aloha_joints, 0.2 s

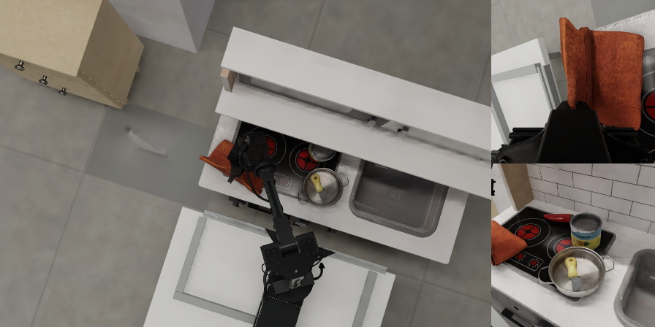R joints 34 12 17 21 78 -49, 200 197 112, -42 13 -90, 87 -24 -44, 9. Camera 137 155 1419, 7 2 -100, 31 -95 0
[0.592, 0.202, 0.305, 0.368, 1.358, -0.854, 0.16]

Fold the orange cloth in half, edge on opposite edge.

[0.474, 0.399, 0.165, 0.433, 1.486, -0.964, 0.00]
